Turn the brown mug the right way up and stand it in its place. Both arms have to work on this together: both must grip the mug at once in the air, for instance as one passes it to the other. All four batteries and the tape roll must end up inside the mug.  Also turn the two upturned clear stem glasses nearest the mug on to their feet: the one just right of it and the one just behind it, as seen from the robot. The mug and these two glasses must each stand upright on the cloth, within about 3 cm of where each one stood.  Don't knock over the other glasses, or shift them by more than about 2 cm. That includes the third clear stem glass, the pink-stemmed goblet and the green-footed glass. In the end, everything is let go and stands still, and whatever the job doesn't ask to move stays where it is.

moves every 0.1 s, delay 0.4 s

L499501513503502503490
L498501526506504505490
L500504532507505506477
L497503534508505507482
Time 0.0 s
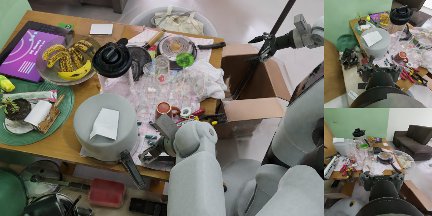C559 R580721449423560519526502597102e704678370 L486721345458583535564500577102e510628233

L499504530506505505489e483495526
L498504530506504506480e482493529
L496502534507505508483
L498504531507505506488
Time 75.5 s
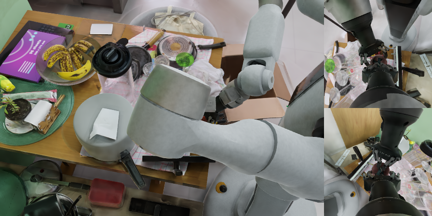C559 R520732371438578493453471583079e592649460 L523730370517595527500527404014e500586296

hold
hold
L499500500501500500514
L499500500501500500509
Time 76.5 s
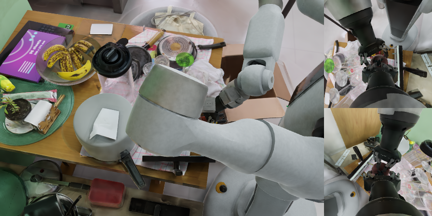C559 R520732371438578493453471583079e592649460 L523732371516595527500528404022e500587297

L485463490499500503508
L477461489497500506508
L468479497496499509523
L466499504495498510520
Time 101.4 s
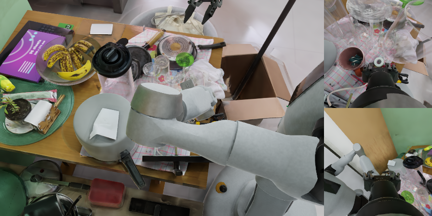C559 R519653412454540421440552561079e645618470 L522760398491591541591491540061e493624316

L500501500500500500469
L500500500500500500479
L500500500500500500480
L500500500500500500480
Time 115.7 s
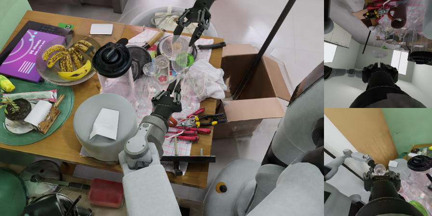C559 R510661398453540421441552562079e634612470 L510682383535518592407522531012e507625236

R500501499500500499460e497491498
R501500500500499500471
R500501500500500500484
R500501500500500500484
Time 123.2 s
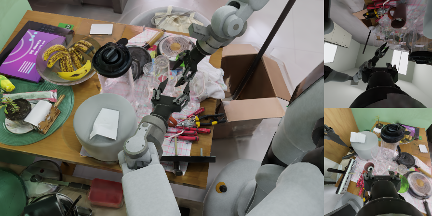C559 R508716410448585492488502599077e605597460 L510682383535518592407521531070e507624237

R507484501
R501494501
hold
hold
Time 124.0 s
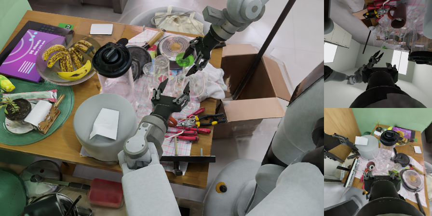C559 R516702411448585492488502599077e620592462 L510682383535518592407521531070e507624237

hold
hold
hold
hold
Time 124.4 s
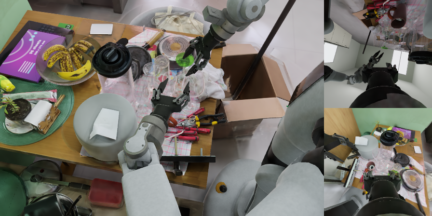C559 R516702412448585492488502599077e620592462 L510682383535518592407521531070e507624237

hold
hold
hold
hold
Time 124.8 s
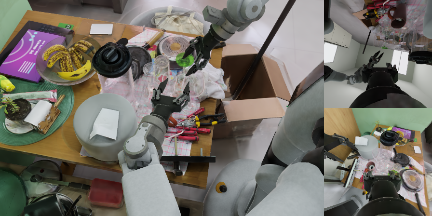C559 R516702412448585492488502599077e620592462 L510682383535518592407521531070e507624237

done
